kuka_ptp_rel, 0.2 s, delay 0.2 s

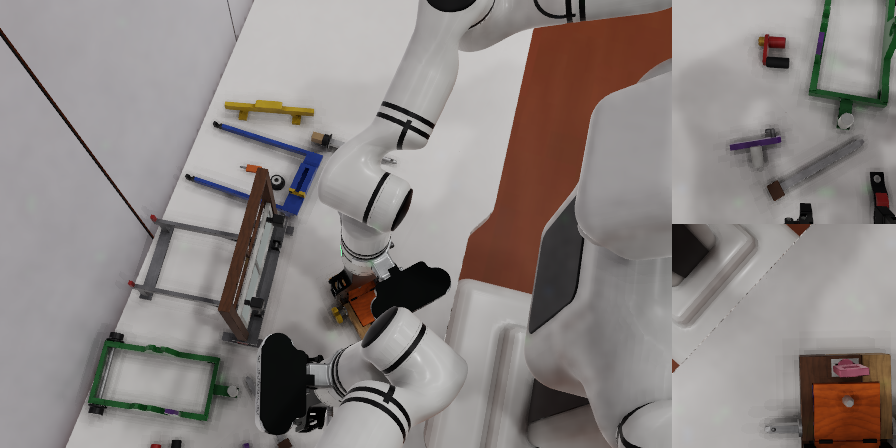R joints 82 111 23 64 -102 65 -56, 272 -10 28, 0 -1 -100, 71 71 0, 47. L joints -68 -83 -10 -112 -45 72 52, 304 172 67, 33 10 -94, 30 -95 0, 53. Camera 227 260 949, 11 -36 -93, -96 -29 0

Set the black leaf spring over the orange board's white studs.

R: PTP_REL {A1 0.08, A2 0.01, A3 -0.07, A4 -0.01, A5 -0.01, A6 -0.02, A7 0.07}
R: GRIP(8.7)
L: GRIP(50.0)
